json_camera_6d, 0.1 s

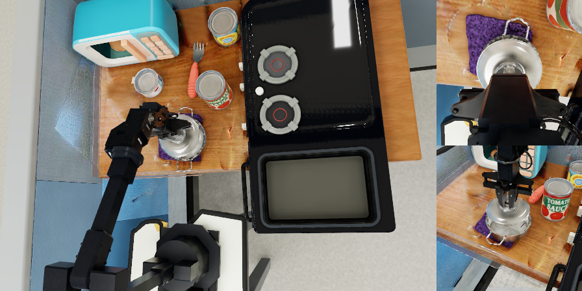R -93 -26 693, 25 14 96, 95 -20 -22, 13. Camera 724, -25 -15 -96
{"arm": {"position": [-0.093, -0.026, 0.693], "rotation": [-0.159, -0.970, 0.185, 0.955, -0.199, -0.222], "gripper": 0.013}}

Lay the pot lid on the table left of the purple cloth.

{"arm": {"position": [-0.141, -0.018, 0.708], "rotation": [-0.304, -0.928, 0.218, 0.919, -0.345, -0.190], "gripper": 0.000}}
